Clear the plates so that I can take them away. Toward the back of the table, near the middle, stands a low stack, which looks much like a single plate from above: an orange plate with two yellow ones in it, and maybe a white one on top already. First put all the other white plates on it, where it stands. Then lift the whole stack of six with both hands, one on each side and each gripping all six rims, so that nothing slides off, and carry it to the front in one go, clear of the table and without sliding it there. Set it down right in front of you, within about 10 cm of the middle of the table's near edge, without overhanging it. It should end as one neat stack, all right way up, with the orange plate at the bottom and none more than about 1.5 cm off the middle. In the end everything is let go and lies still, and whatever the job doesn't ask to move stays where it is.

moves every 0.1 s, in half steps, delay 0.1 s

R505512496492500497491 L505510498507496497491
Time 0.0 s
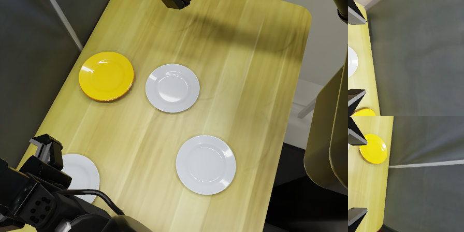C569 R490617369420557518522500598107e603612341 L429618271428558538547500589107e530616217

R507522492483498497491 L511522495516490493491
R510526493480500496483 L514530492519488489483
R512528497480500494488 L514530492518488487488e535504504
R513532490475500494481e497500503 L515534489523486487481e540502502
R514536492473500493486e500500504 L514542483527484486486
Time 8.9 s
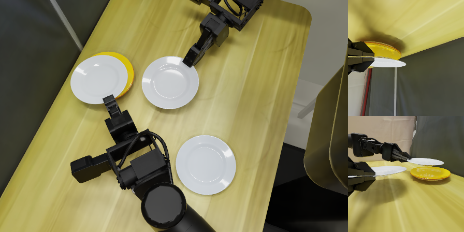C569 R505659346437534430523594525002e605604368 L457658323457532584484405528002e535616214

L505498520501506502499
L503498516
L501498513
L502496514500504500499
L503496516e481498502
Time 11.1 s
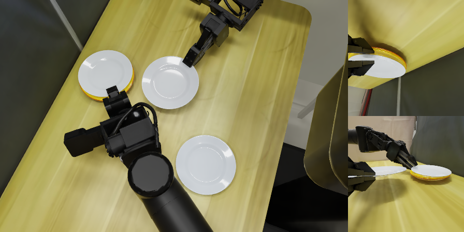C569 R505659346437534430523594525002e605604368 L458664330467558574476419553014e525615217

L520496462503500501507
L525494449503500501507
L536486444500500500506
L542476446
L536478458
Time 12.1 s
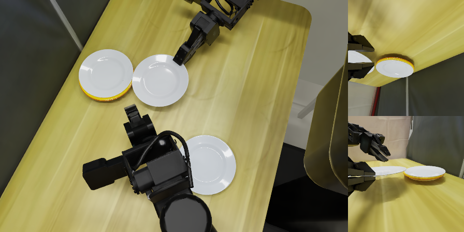C569 R495659348435534432524594524002e598606368 L472656312467557575477418552021e535611199

R439494510499504503499
R431496513501506502499
R431494512
R432494511499504503499
R435496512499506503499
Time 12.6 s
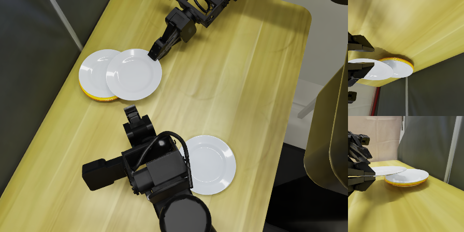C569 R480659351432533434524594523002e585609369 L472656311467557575477418552021e535611198

R443498510
R459498507
R465496505500502500499
R469496503
R473496503499502503499
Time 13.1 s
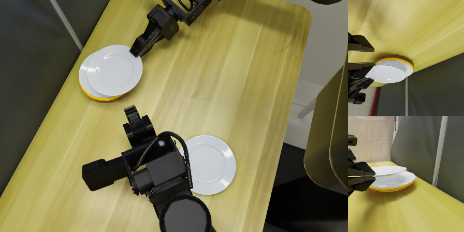C569 R469659353430533436525594522002e576609369 L472656311466557575476418552021e535611198

R477496504
R483500501
R483498501500502500499
R484498503
R484496503
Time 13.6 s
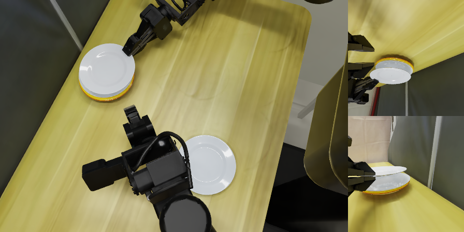C569 R466659354429532437525595521002e572609369 L472656311466557575476418552021e535611198

R486496502
R491498500
R497500497
hold
hold
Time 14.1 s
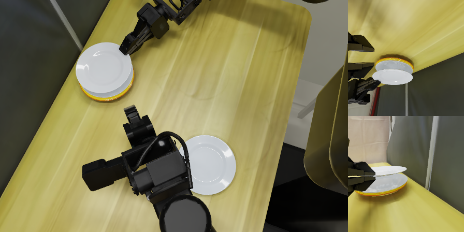C569 R464658354429532437524595521002e571608370 L472656311466557575476418552021e536611198

L500496500503500501500e504500500
L500488500505502506500e513500499
L501482497510506513500e526500499
L504476494514508516500e537500499
L508478483513508518500e547498496
L516480473514512520500e556494497
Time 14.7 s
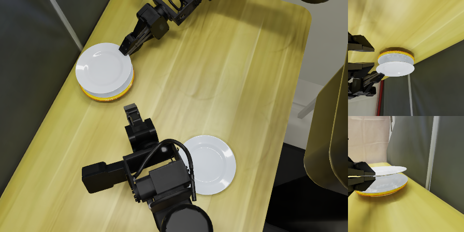C569 R464658354429532437524595521002e571609369 L473650309466543583493410544021e545610197

L530490460510514517500e564490495
L539504445507514515500e569486493
L553516432502516510500e572482494
L566530418500518504500e574476493
L576538406497518497500e574472493
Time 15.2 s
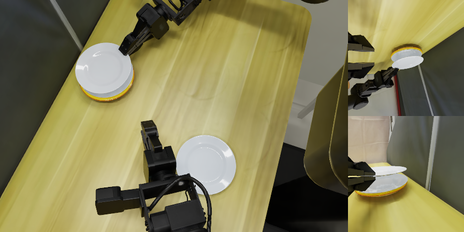C569 R464658354429532437524595521002e571609369 L488653294477536590510408539021e561605195

L586546398491516491500e571468492
L589542396492512486500e567466492
L591538395492510482500e561464494
L584532403491508480500e551468497
L570522418492504482500e542472496
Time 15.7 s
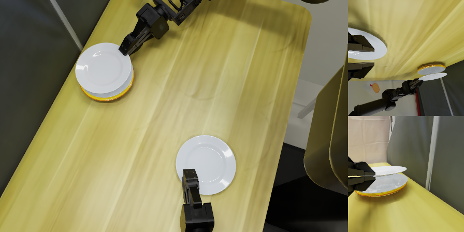C569 R464658354429532437524595521002e571609369 L509661271493543590504410543021e574599194

L553514439493502485500e532476499
L534508463496500491500e520486500
L511502486e509494500
L504500498
hold
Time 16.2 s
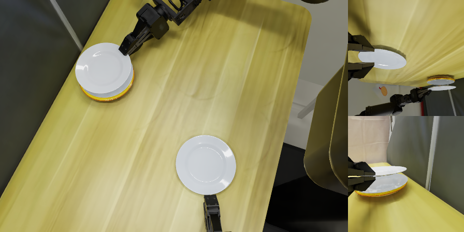C569 R464658354429532437524595521002e570609369 L516663262497546589498411546021e579595193

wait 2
R499514498 L501514506
R499530494 L500526511
R501532493 L502528519e482504489
R503528497 L502528519e479504483
R499510498502502499514 L506520519
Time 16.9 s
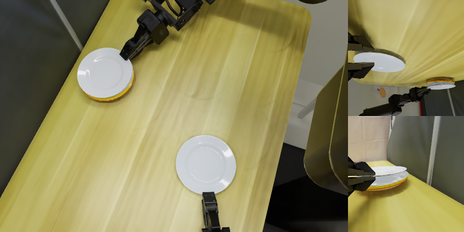C569 R464664353429532437524595521002e569609369 L516668265496546589498411546021e577596193

R497496499505502496509 L504510523
R497490497511500486509 L499504522
R498494496520500476500 L499502522e489502494
R497492497523500474500 L499500513e486498484
R499496498523500474500 L503502503
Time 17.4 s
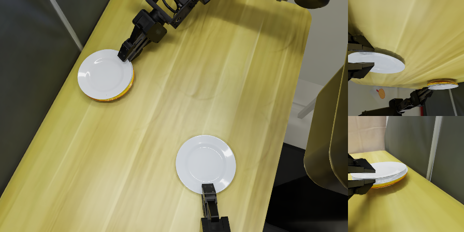C569 R463664353436552444539585535013e570610367 L516669270496546589498411546021e575597192

R505494506511500486500 L504502500
R513492514
R518494529501502508508e530492528
R514492531503500516508e536490530 Le488496483
R517500523503498512505 Le487494482
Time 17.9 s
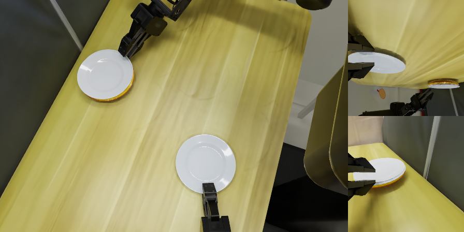C569 R465661357435555447539583539020e571610367 L516669270496546589498411546021e575596191

R513508514501500506516 L504504498
R510516513501500506516
R509516509500500504511
R509516509501500502500
R509516509502500504500
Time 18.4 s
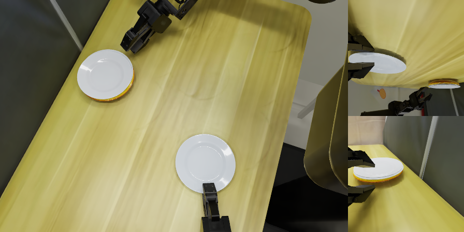C569 R466663360431550447533586540036e575609370 L516669270496546589498411546021e573596189

R509516509
R509516509501500502500 Le492496486
R505510506 Le492496488
R506506504
R504504500
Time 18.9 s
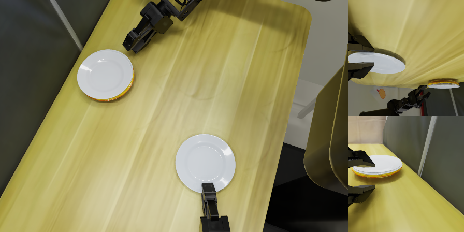C569 R467665362431549448531586540036e575608371 L516669270496546589498411546021e572595188

R504504500
R503502501
R503502501
R503502501
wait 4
L500500500500502500479
L500500500500502500479
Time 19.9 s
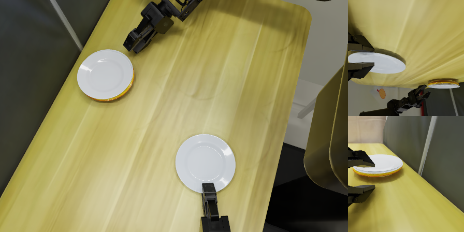C569 R467665362431550448531586540036e575608371 L517670269497547588498412547012e572595188

L497496503501500502488
L495494504
L497496503
hold
L499476503509500500498
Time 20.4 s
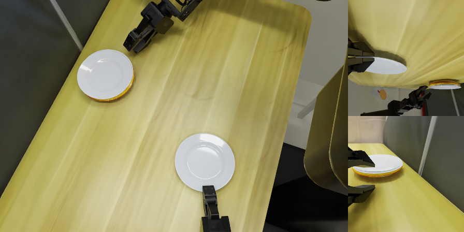C569 R467665362431550448531586540036e575608371 L517670269497547588499411546003e572595187

L499454503518500501498
L478450514518500501499
L458454532515500500499
L441470544508500503500
L438490548
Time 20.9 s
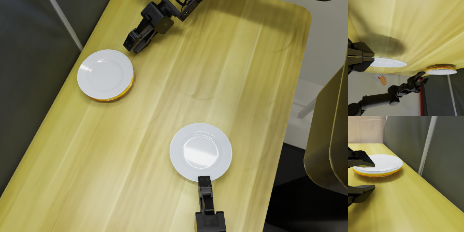C569 R467665362431550448531586540036e575608371 L510660275497535594498406535002e569598189

L442494550
L461494535
L461494535503502501500
L454498543
L440494551
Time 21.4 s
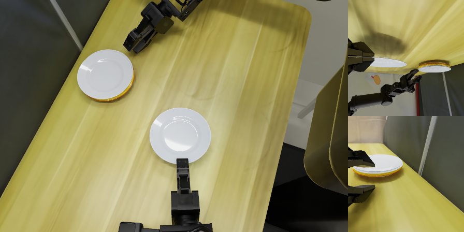C569 R467665362431550448531586540036e575608371 L498659286498534594499406534002e559606195

L461494535e461516511
L463494534e460514509
L456502539
L442494550503500501500
L461494535
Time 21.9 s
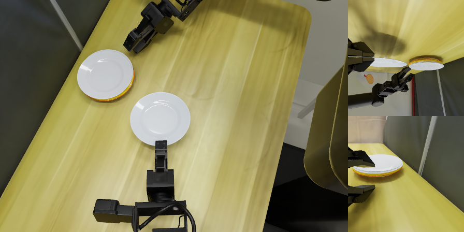C569 R467665362431550448531586540036e575608371 L487659296497534594499406534002e548611202

L463494534
L454498543e445510520
L442492552e435510525
L464498532
L462496533503502501500
